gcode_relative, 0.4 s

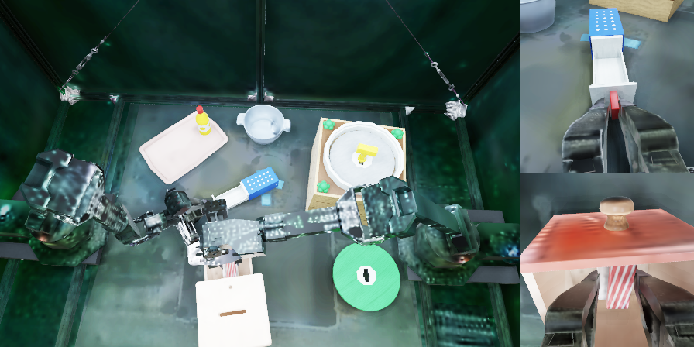R -70 52 57, 1 -6 -100, 22 -97 6, 33. L 70 116 21, 48 -81 -34, -86 -51 0, 8. Camera -232 -27 927, 41 2 -91, 5 -100 1

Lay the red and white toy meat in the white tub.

T1 G91 G1 X0.0 Y0.2 Z20.7 A0.0 B0.0 C0.0 S0.0
T2 G91 G1 X0.0 Y0.0 Z0.0 A0.0 B0.0 C0.0 S0.0
